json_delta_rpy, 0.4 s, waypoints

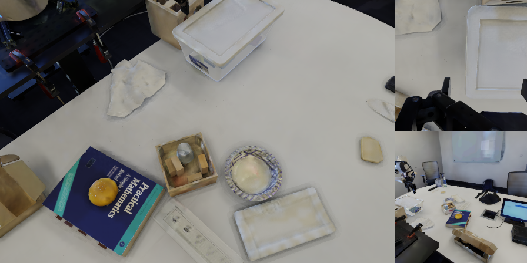R 437 277 258, -1 0 -100, 1 100 0, 88. Camera 825 -151 684, -30 33 -89, 74 67 0

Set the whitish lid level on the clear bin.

{"arm": {"position": {"x": -7.7, "y": -4.8, "z": 6.0}, "rotation": {"roll": 0.1, "pitch": -0.1, "yaw": -0.2}}}
